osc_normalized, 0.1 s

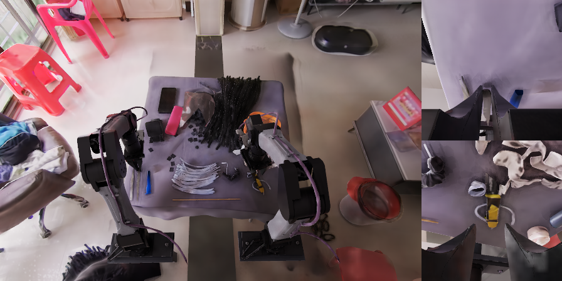R 250 -198 57, 1 0 -100, 35 -94 0, 34. L 299 288 13, -17 0 -99, 13 -99 -3, 10. Camera -86 -23 886, 51 1 -86, -1 -100 -1

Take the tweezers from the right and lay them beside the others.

[0.000, 0.000, 0.000, 0.000, 0.000, 0.000, 0.21, 0.000, 0.000, 0.000, 0.000, 0.000, 0.000, 1.00]
